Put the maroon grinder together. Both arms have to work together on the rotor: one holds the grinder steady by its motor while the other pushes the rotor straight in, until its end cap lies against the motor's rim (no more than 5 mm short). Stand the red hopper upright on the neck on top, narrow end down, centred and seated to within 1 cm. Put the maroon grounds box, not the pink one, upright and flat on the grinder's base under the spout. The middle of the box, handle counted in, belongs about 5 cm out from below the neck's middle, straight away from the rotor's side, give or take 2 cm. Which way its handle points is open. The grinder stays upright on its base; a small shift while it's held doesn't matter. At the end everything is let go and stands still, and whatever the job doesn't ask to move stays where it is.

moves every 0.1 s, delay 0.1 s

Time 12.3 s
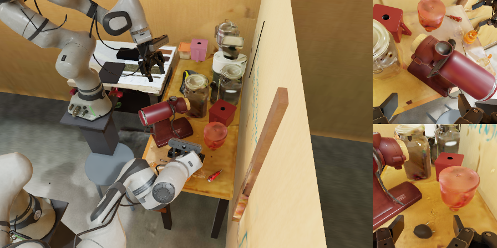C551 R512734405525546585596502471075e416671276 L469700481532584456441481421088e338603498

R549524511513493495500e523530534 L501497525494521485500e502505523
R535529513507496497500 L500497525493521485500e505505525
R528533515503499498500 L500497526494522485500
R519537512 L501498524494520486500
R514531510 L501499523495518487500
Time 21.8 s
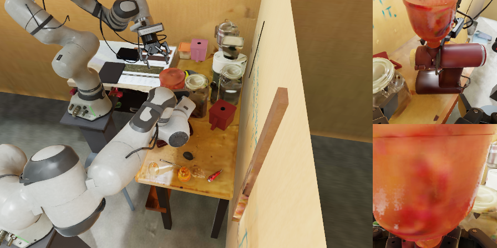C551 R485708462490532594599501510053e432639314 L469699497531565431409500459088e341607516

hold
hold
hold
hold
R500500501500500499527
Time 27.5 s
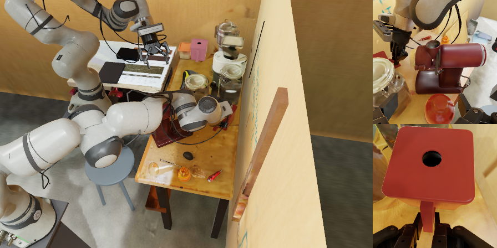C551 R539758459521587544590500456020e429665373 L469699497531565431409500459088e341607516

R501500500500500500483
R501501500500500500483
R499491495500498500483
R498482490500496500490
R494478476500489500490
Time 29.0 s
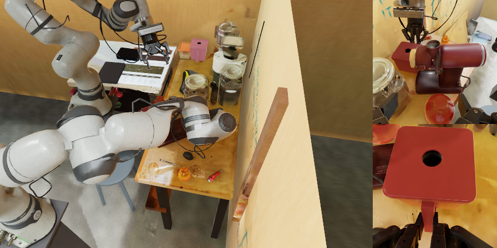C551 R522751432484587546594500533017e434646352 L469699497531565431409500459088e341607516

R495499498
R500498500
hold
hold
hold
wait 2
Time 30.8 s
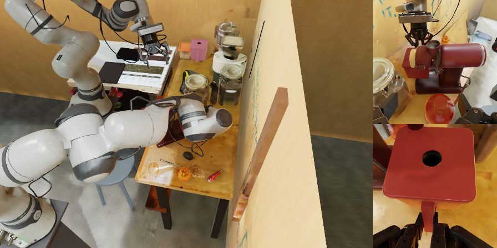C551 R513752437476587543587500549017e434647353 L469699497531565431409500459088e341607516

R492501512499491500490
R494501512499492501490
R495501512500493500490
R496501511500493500490
R496501511500493500490
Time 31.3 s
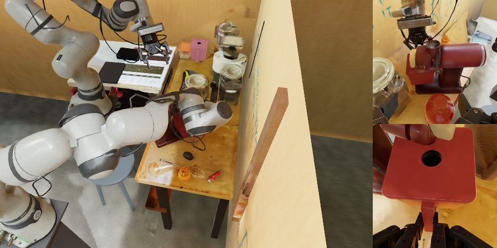C551 R510753443471587539579499561017e434652358 L469699497531565431409500459088e341607516

R496501513499493500490
R496501514500494500490
R497501510500495500490
R497501507500496501490
R498501506499497501490
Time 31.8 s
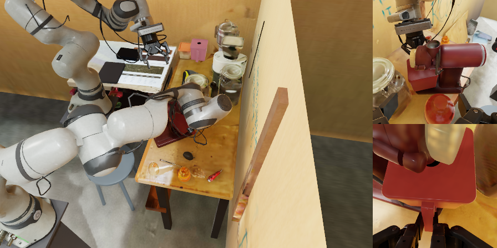C551 R507753448467587536573500568017e433657363 L469699497531565431409500459088e341607516

R497501507499497500490
R498501507
R497501505500498500490
R499501502
hold
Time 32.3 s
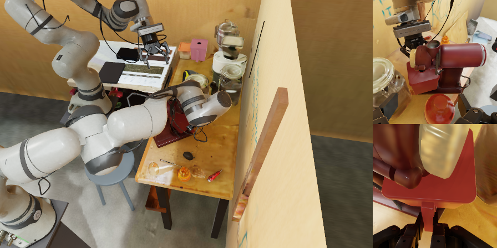C551 R506753451465587534570500571017e432661365 L469699497531565431409500459088e341607516

hold
hold
R500501501500500500532 L499505501497501498487
R500501500500500500532 L498511501494502497487
R500501500500500500531 L497516502491502497489
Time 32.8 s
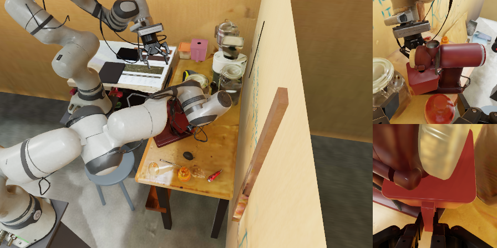C551 R506753451465587534570500571027e432661365 L468701497531562428408500460076e342608518

R501500500500500500522 L498516502491502497500
R505490496500500500512 L498516503491503497500
R507481492 L498516502491503497500
R508473488500502500540 L498516502491502497500
R507472486501505501540 L498516502491502497500
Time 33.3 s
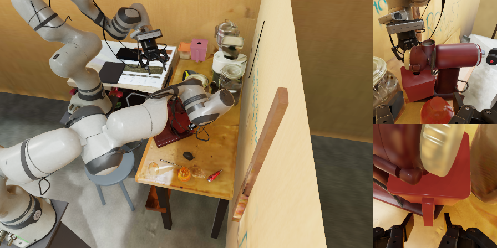C551 R509747449466587535571500570052e432657362 L466709498531549418407499464075e346612529

R502473483503513502537 L497516502490502496500
R500473480505519503527 L498515502490503496500
R495473476506522503517 L498516502490503496500
R493473477505522503507 L497517502491503497500
R487475479505521503500 L497516503491502497500
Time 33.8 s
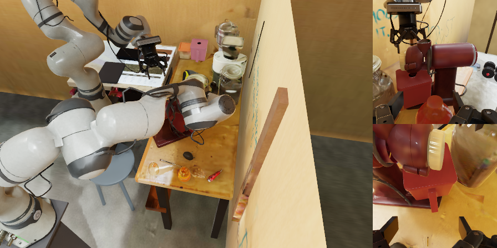C551 R511732438476583550590499544089e429634348 L465717499530533410405499468075e350621540

R482475480505520503500 L497516502491502497500
R472472477507520501500 L497516502491502497500
R465470475508520500500 L497517501491503496500
R457472475507519499500 L498516501491503497500
R456474477506518499500 L498515501492502497500
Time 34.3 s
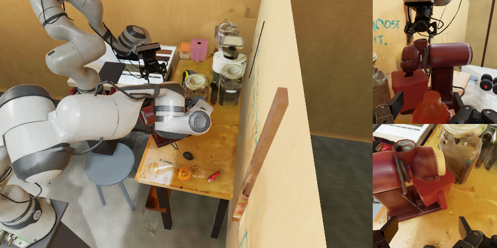C551 R498717428495576565600499509089e413609336 L463725500528517405404500472075e353634550

R457475479507518499500 L499515500494501498500
R457475477507518499500 L499515498495501499500
R458474476507518499500 L500514497496501499500
R458473477507518499500 L502514497496500499500
R462477481506516500500 L501508498497500499500e499517504
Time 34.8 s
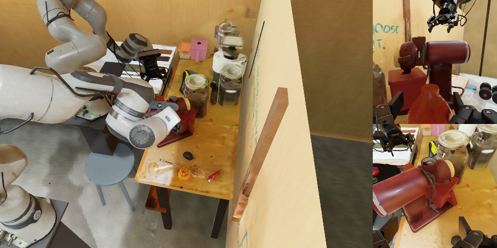C551 R477703417517567572597499477089e382591338 L463732500527508404404500472075e354644555

R468481482504514500500 L500503499e497510502
R483491490502507500500e459501519
R495498494e491499498
R503503497 L500499498
R504502495 L499500498
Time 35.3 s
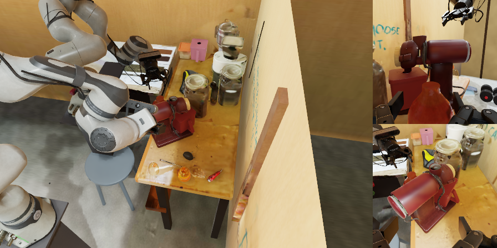C551 R469698414526564572594500466089e357588352 L463733500528507404404500472075e354648556

R499501498
R498501499
R499501497
R500501499
hold
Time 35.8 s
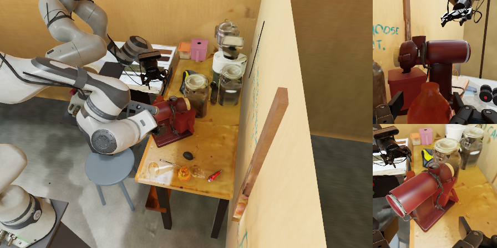C551 R469699413526564572594500466089e358588352 L463733500527506404404500473075e354648556

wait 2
L503504491499500500491
L506509483498500499491
L508512476498500499493
L508512478498500499500
L505508481
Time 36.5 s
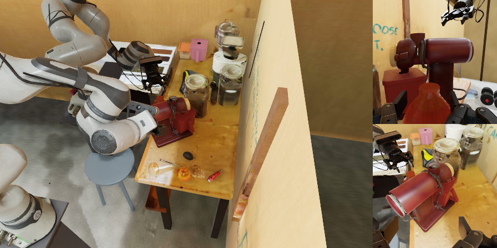C551 R469699413526564572594500466089e358588352 L465736493527504404404500473065e356652557

L505507483
L504505485
L504503487
L503502489
L503501489e500507501
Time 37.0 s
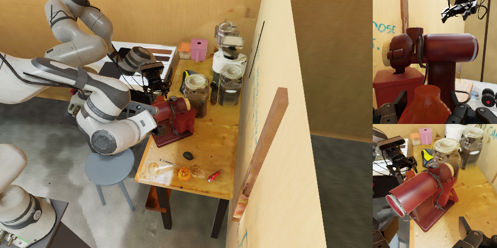C551 R469699413526564572594500466089e358588352 L467739484527503404404500473065e358656559

L502501494e499506500
L501501498
L500500502500500500460
L499500501500500501460
L500500500500500501460
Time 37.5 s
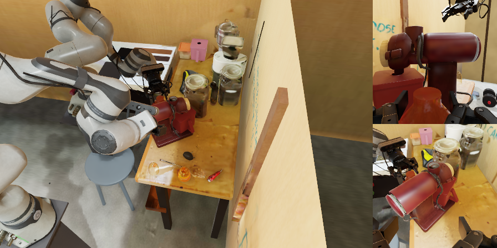C551 R469699413526564572594500466089e358588352 L468739482528503404404500472058e358658559

L500500500500500500460
L500500500500500500460
L500500500500500500460
L500500500500500500460
L500500500500500500460
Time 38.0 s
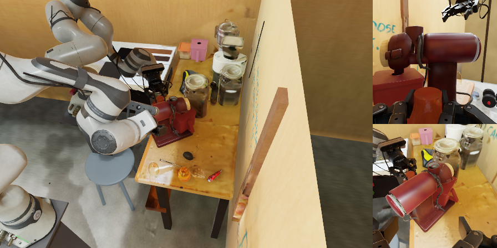C551 R469699413526564572594500466089e358588352 L468739482528503404404500472042e358657559

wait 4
L501491501
L503481501
L504473502
L503473502
L502485501
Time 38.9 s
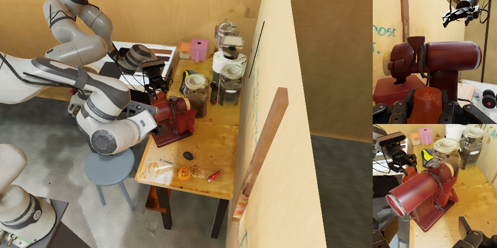C551 R469699413526564572594500466089e358588352 L469732483527503404404500473042e357654558

L501494500
hold
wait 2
L502489500497500509490
L503479500495499517490
L502472501494500523490
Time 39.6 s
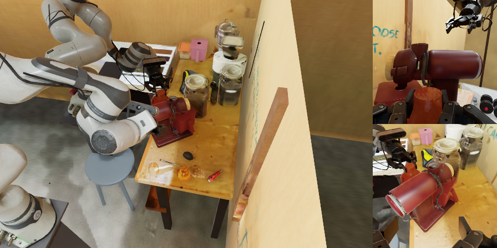C551 R469699413526564572594500466089e358588352 L470726483528502404405487472042e357649557

L501472501494500526490
L501478501492499528490
L502484500491499530490e507479494
L501488499490499530490e509482495
L502487499490499530490
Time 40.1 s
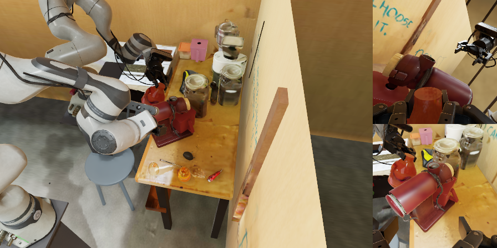C551 R469699413526564572594500466089e358588352 L471716483528502404426437477042e361634553

L501487500490499530490
L501487499491499530490
L502487499490499530490
L501487499490499530490
L501487498490499530490
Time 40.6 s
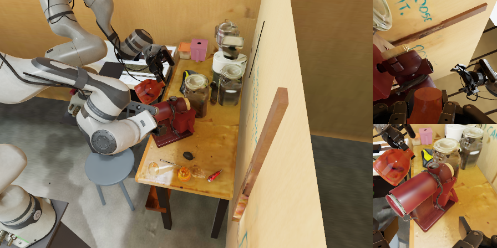C551 R469699413526564572594500466089e358588352 L472710483530500405473404492042e367624549

L502488498491499530490e508482489
L503489496490500530490e507485490
L503489497489499530490
L503491497489499530490
L502492497490500530490
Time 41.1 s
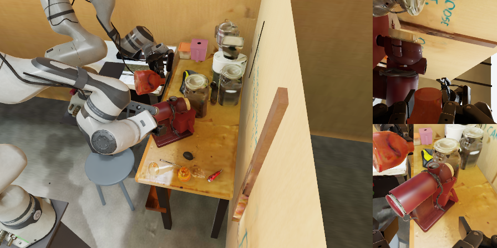C551 R469699413526564572594500466089e358588352 L473705482532498405528405511042e372616545

L503492495489500530490
L504492496489500530490
L504493495489500530490e507491492
L504493495489500530490e506491492
L504493494489499530490
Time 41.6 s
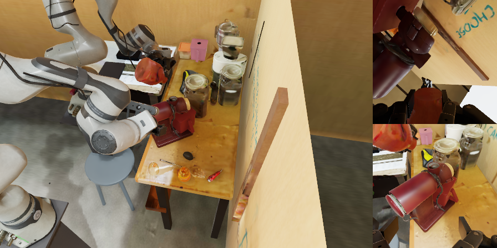C551 R469699413526564572594500466089e358588352 L475701479533497406570434526042e378610540

L503494494489499530490
L504494491491500527490
L506495490491500524490
L509496483494499516490e506497496
L511497477496499509490
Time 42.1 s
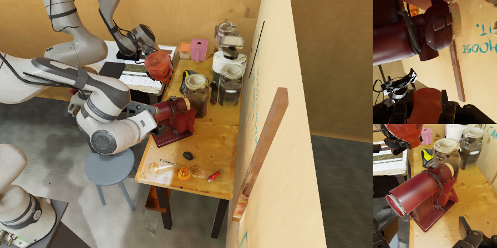C551 R469699413526564572594500466089e358588352 L478699474536497407592482536042e384605535

L513499473497499508490
L513501474497499507490
L513502475497499507490
L512501474496499507490
L511503477497499506490
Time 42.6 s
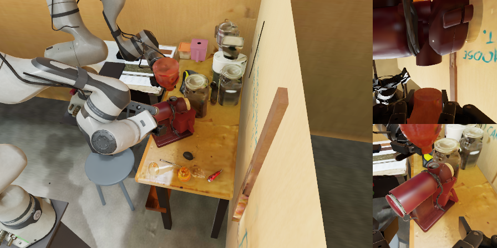C551 R469699413526564572594500466089e358588352 L484699462537497407593495538042e388606536

L511506479498499506490
L507511488499499504490
L503515496e508518517
L501510502e502514514
L500503502
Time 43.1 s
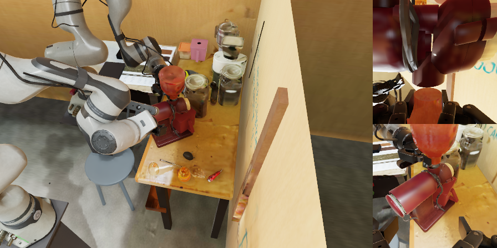C551 R469699413526564572594500466089e358588352 L487704455539497408592503539042e394610540

hold
hold
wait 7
L499503501
L499507502
L499509502
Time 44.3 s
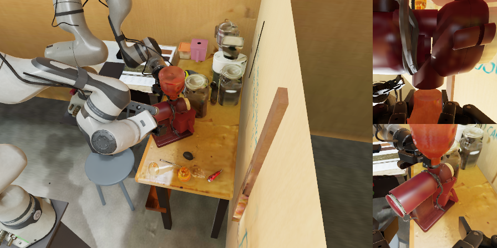C551 R469699413526564572594500466089e358588352 L487705456539497408592503539042e394612542

L500507500
L501505499
L501505499
L501504500
L500503500
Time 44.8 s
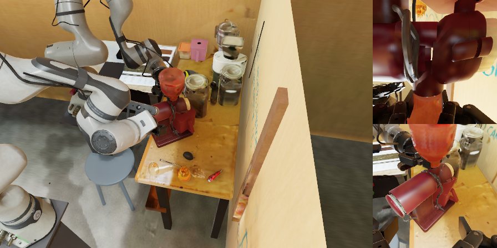C551 R469699413526564572594500466089e358588352 L487707455539497408592503539042e395614544

L500501500
hold
hold
L500501500499500500535
L500501500499500500535
L500501500500500500535
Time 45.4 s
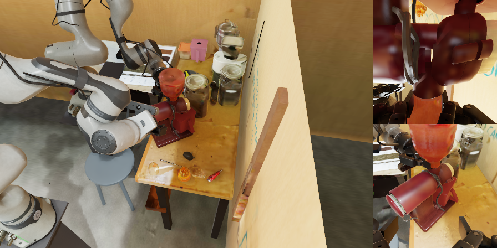C551 R469699413526564572594500466089e358588352 L487708456539496408592503539049e395615544

L501500500500500500528
L500500500500500500519
L500500500500500500510
L496500509
L493499517
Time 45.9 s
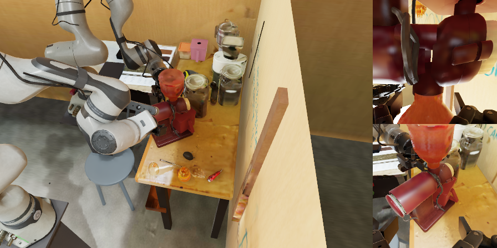C551 R469699413526564572594500466089e358588352 L487708456539496408592502539077e394615544

L490498524
L489498523
L488498525
L487496529
L486494532
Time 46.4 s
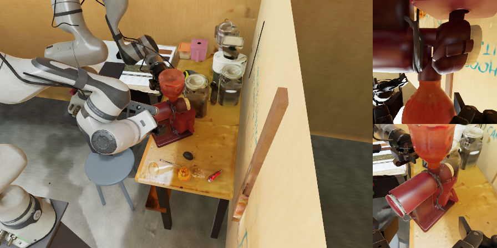C551 R469699413526564572594500466089e358588352 L482707469539496408592502539077e389612542

L485494530
L491497517
L497499505e494502501
L500500497e497503503
hold
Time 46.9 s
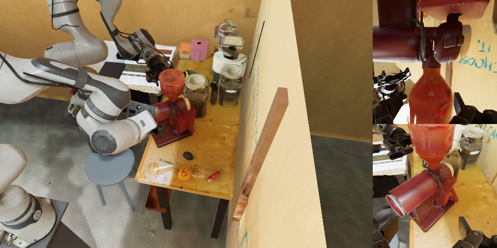C551 R469699413526564572594500466089e358588352 L478705477539496408592502539077e384609540

hold
hold
hold
hold
hold
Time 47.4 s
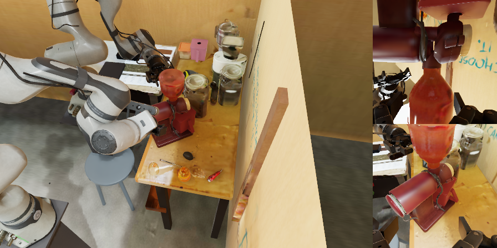C551 R469699413526564572594500466089e358588352 L478705477539496408592502539077e384610540

hold
hold
hold
hold
hold
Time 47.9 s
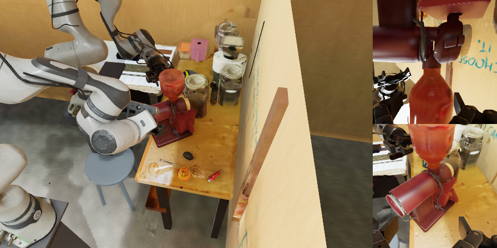C551 R469699413526564572594500466089e358588352 L478705477539496408592502539077e384610541

hold
hold
hold
hold
hold
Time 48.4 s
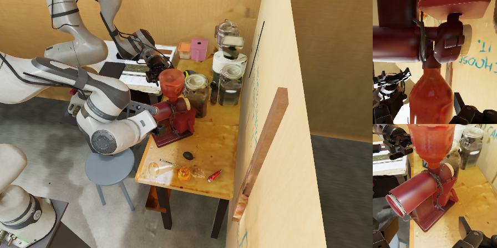C551 R469699413526564572594500466089e358588352 L478705477539496408592502539077e384610541

hold
hold
hold
hold
hold
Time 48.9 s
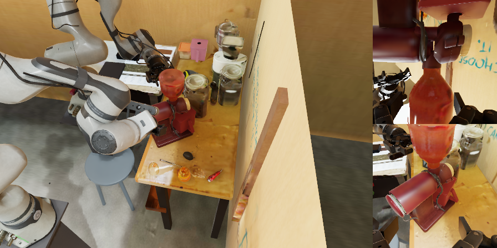C551 R469699413526564572594500466089e358588352 L478705477539496408592502539077e384610541

done
